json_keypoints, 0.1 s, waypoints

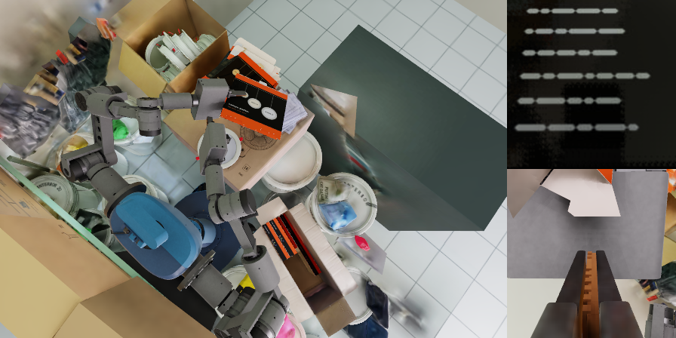R 377 74 351, 60 74 -32, -49 2 -87, 0. L 513 81 284, 77 -46 -44, 50 -1 87, 41. Camera 224 -233 1113, 17 14 -98, 67 -74 1
{"right": {"points": [305.4, -14.7, 389.7, 382.0, 73.3, 360.0, 372.2, 73.7, 342.6]}, "left": {"points": [420.7, 136.7, 337.4, 528.0, 81.1, 310.7, 497.8, 81.5, 257.9]}}

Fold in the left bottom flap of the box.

{"right": {"points": [314.6, -37.7, 382.9, 391.2, 50.3, 353.2, 381.4, 50.7, 335.7]}, "left": {"points": [421.3, 137.6, 337.3, 524.6, 80.4, 305.0, 501.0, 81.3, 263.4]}}
